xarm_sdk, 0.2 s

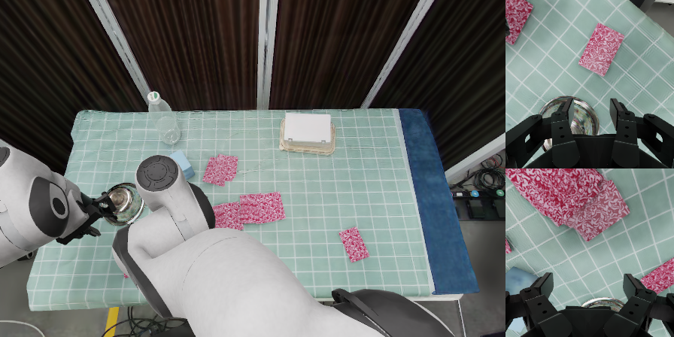R 406 252 96, 5 18 -98, -94 35 2, 82. L 346 415 112, -7 -16 -99, -76 65 -5, 43. Camera 214 13 892, 39 5 -92, 12 -99 0
right.set_servo_cartesian([406.3, 251.7, 95.9, 179.1, 10.4, -110.6])
right.set_gripper_position(822)
left.set_servo_cartesian([346.4, 415.3, 111.9, -177.3, -9.5, -131.1])
left.set_gripper_position(432)

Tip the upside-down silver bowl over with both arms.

right.set_servo_cartesian([408.3, 279.6, 94.9, 179.6, 10.7, -108.9])
left.set_servo_cartesian([371.3, 436.9, 113.1, -177.6, -12.8, -124.4])
left.set_gripper_position(375)
